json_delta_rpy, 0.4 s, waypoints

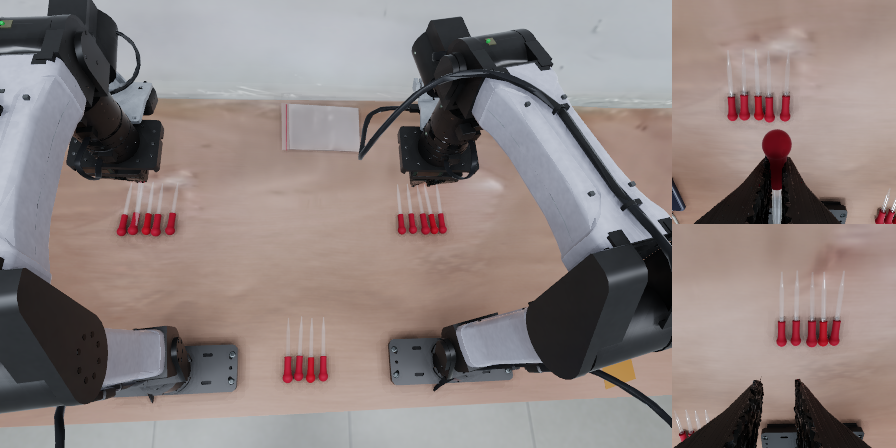R 261 -160 149, -2 -1 -100, -1 -100 1, 22. L 261 245 160, 2 1 -100, -1 -100 -1, 9. Camera -5 29 717, 32 -9 -94, -4 -100 9

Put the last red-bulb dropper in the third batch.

{"right": {"position": {"x": -5.8, "y": -1.4, "z": 13.9}, "rotation": {"roll": 0.7, "pitch": -0.8, "yaw": 1.2}}, "left": {"position": {"x": -4.5, "y": 0.6, "z": 6.5}, "rotation": {"roll": -0.5, "pitch": 0.6, "yaw": 0.5}, "grip": 0.02}}
